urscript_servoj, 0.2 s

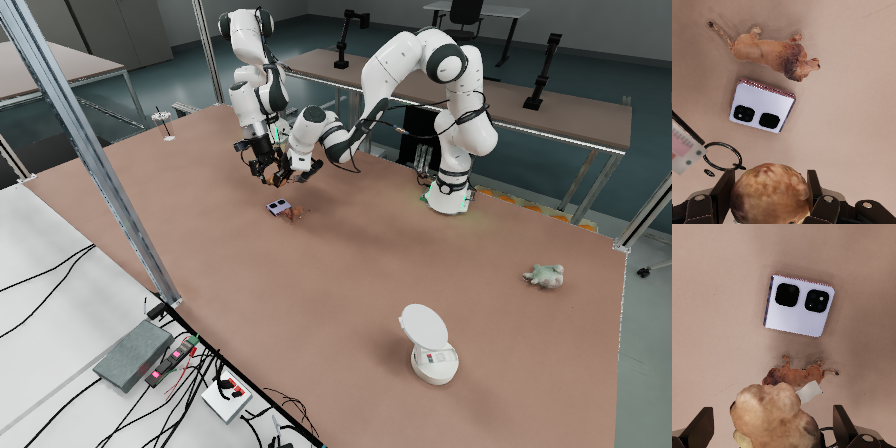R joints 40 21 5 -108 17 144 125, 460 -12 180, 2 31 -95, -100 4 0, 89. L joints -26 18 -21 -118 -30 156 -114, 455 22 181, 5 -50 -86, 100 10 0, 57. Camera 1178 814 892, -60 -44 -66, -59 81 0
servoj([0.7022, 0.3683, 0.0901, -1.8925, 0.2885, 2.5098, 2.1883]) # right
rq_move(2) # right
servoj([-0.4570, 0.3228, -0.3614, -2.0644, -0.5306, 2.7180, -1.9844]) # left
rq_move(93) # left

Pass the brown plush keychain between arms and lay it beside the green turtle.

servoj([0.6970, 0.3693, 0.0888, -1.8915, 0.2907, 2.4991, 2.1827]) # right
rq_move(0) # right
servoj([-0.4541, 0.3215, -0.3627, -2.0653, -0.5347, 2.7173, -1.9870]) # left
rq_move(208) # left
